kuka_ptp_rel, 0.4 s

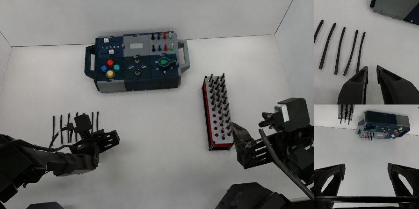R joints 31 -72 46 -17 63 20, 168 -247 385, 79 22 -57, -23 97 6, 71. L joints -42 17 60 -52 -35 -1, 301 143 58, 70 -3 -72, 15 -97 18, 13. Camera -31 -39 931, 43 -2 -90, -9 -100 -2

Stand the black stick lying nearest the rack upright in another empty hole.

L: PTP_REL {A1 -0.75, A2 5.04, A3 0.22, A4 1.21, A5 -6.49, A6 1.94}
L: GRIP(14.3)
